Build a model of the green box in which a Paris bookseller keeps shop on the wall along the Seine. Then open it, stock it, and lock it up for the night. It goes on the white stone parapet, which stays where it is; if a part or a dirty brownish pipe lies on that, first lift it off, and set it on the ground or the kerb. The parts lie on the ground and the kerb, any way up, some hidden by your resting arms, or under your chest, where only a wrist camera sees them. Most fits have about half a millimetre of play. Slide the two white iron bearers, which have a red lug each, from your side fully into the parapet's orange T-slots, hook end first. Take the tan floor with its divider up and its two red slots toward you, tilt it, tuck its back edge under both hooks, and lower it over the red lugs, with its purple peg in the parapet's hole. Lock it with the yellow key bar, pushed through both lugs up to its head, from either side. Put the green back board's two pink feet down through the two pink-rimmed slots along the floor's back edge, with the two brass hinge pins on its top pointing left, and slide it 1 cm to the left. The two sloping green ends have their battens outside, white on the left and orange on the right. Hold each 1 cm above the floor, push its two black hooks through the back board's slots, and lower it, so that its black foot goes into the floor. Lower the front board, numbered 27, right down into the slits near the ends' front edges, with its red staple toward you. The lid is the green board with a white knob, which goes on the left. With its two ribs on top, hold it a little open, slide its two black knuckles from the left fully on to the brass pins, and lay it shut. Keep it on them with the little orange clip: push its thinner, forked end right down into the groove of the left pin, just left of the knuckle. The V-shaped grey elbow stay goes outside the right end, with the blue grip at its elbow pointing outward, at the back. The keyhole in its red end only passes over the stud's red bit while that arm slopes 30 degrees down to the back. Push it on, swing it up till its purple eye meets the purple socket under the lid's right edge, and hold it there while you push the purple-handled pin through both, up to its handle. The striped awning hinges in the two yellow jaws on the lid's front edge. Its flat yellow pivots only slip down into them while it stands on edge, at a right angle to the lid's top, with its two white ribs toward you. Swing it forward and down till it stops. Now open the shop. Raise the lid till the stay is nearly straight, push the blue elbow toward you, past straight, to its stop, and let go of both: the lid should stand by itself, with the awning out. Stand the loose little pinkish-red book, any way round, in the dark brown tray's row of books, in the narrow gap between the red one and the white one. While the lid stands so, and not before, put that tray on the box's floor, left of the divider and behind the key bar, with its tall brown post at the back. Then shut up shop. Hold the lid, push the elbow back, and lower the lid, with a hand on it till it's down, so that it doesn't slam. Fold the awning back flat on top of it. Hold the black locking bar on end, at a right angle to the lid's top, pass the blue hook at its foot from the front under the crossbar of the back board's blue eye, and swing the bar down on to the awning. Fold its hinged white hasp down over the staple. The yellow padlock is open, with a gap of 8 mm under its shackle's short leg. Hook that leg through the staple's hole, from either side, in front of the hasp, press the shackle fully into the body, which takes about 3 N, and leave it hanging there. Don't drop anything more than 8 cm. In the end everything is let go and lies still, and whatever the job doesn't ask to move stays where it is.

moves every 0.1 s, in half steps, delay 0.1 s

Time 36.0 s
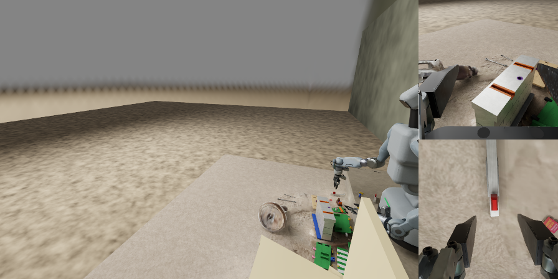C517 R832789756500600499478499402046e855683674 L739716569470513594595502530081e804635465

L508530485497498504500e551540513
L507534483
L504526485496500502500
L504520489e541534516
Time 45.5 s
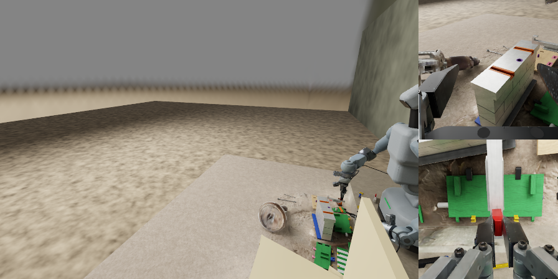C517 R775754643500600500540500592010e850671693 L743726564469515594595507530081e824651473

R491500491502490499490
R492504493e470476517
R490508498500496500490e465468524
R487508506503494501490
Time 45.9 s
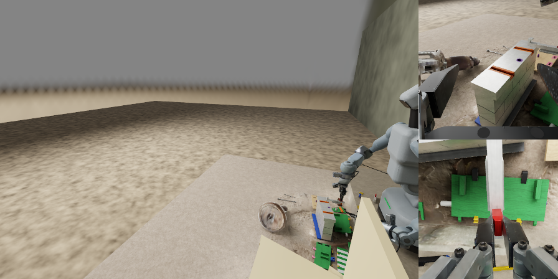C517 R772755640500600500534500594010e843667696 L743726564469515594595507530081e824651473

R490510503
R489510496500496500490e470476512
R492506497e465466519
R495500507
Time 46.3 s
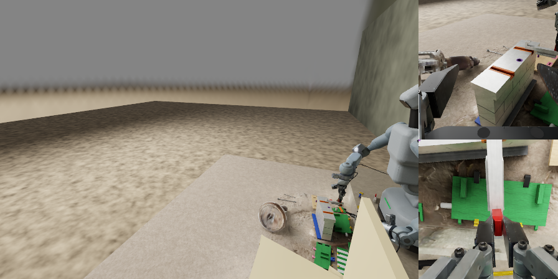C517 R771757640500600500532500595010e839664698 L743726564469515594595507530081e824651473

R500500504
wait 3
R496502500
R491506500498498501490
R489508501e472474511
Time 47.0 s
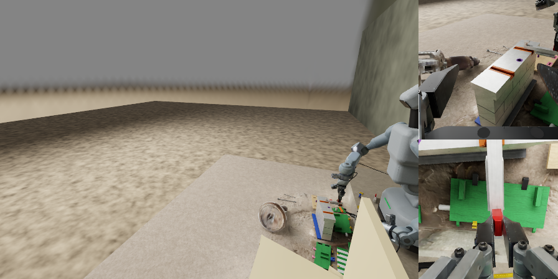C517 R770757640499600500531500595010e836660699 L743726564469515594595507530081e824651473

R494504501e474474510
R495500507
hold
hold
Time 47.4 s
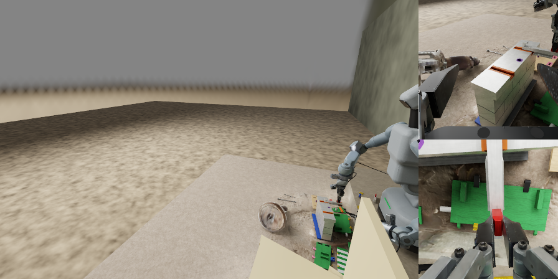C517 R769758641499600500531500595010e833658700 L743726564469515594595507530081e824651473

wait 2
R495500503
R491502504
R488502503e472476507
R487500504e467468510
R485498510
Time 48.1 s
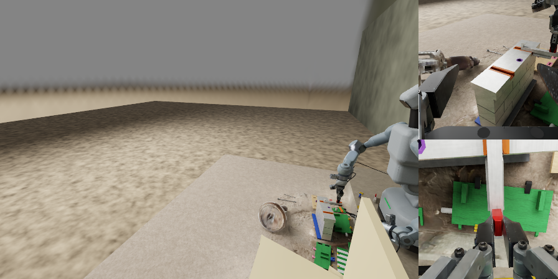C517 R768758641500600499531501595010e831656701 L743726564469515594595507530081e824651473

R478500511
R472500511
R500500500500500500491
R500500500
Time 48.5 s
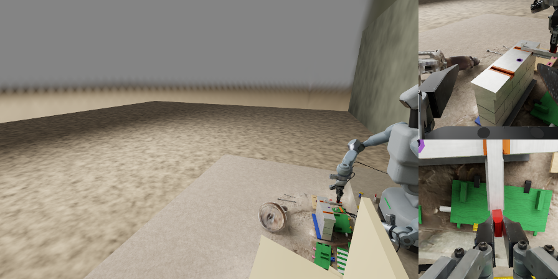C517 R768759641501600499530500595010e828654701 L743726564469515594595507530081e824651473

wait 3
R503498501499502498490
R507496501500504496490
R505496502
Re489486505
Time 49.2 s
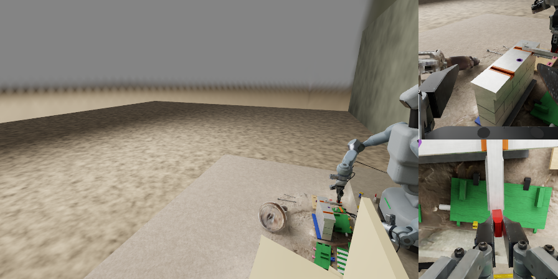C517 R769759641503600499531500595010e828654701 L743726564469515594595507530081e824651473

Re489486505
hold
hold
hold
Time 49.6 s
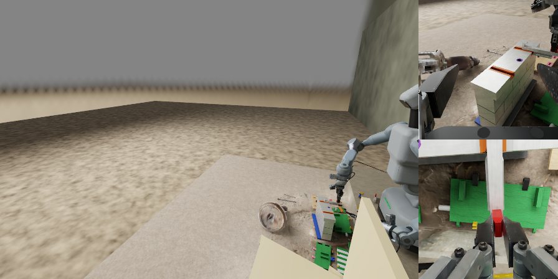C517 R769758641503600500532499595010e827652702 L743726564469515594595507530081e824651473

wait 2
R498500501
R496500502
hold
Re488488503
Re490488503
hold
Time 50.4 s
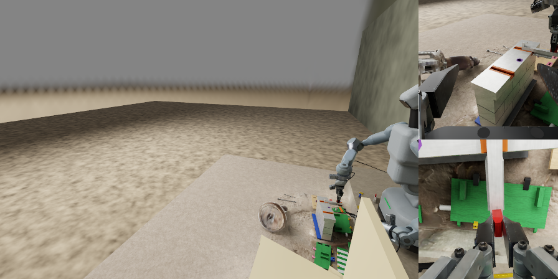C517 R768758641503600499532500595010e826651702 L743726564469515594595507530081e824651473

hold
hold
R498500501500498500490
R496500502
hold
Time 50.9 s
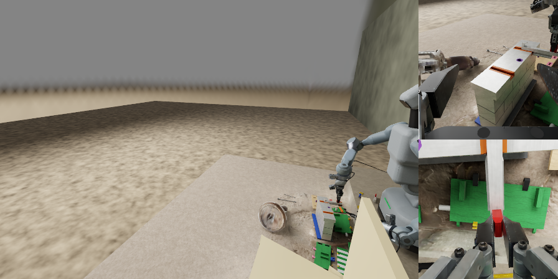C517 R768758641503600499531500595010e825651702 L743726564469515594595507530081e824651473

Re490490503
Re490490503
hold
hold
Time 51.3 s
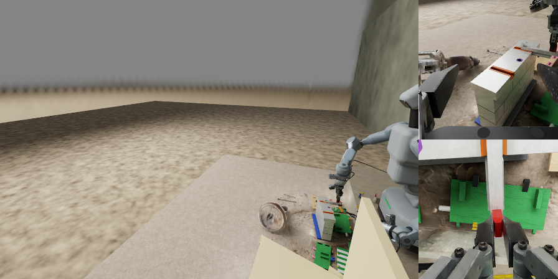C517 R768758641503600500531499595010e824649702 L743726564469515594595507530081e824651473

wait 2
R497500499
R496500500
hold
Re492490502
Re493492504
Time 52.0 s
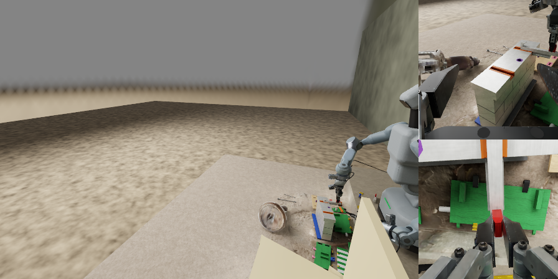C517 R768758641503600499531500595010e823649702 L743726564469515594595507530081e824651473

hold
hold
hold
hold
R499500503
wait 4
R496500502
R495502503
R496500500
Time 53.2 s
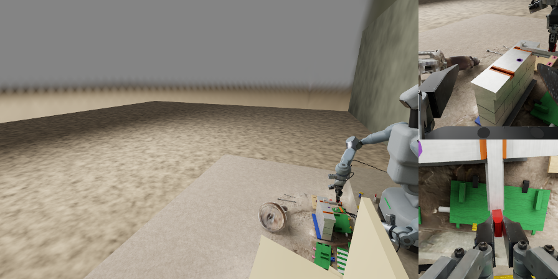C517 R767758642503600500531499595010e823648702 L743726564469515594595507530081e824651473

Re494492501
hold
hold
hold
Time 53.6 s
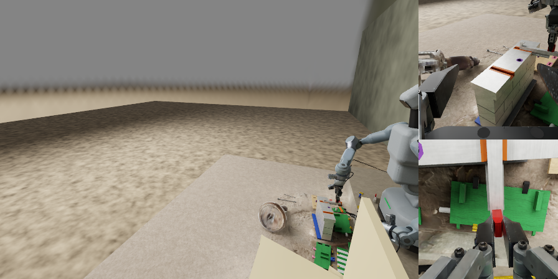C517 R767758642503600500531499595010e822647702 L743726564469515594595507530081e824651473

R494500501
R488502503
R483500506
R481500507
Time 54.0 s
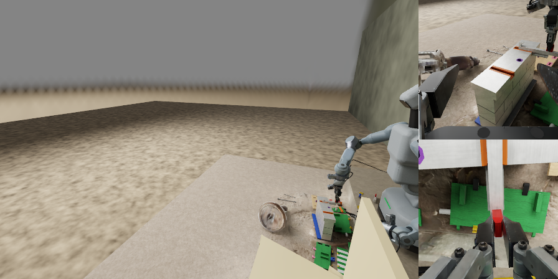C517 R765759642503600500530499595010e821647702 L743726564469515594595507530081e824651473

R478500506e479484497
R478500506e476480496
R479500508
R483500506
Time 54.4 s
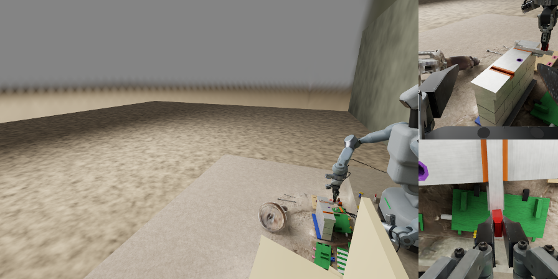C517 R761758643503600500531499595010e817645701 L743726564469515594595507530081e824651473

R483500506
R481500507
R479500508e479482494
R479500508e475480494
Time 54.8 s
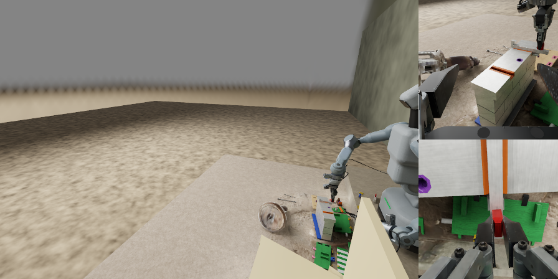C517 R758758644503600499531500595010e815644700 L743726564469515594595507530081e824651473

R479500508
R481502507
R488502503
R488500503
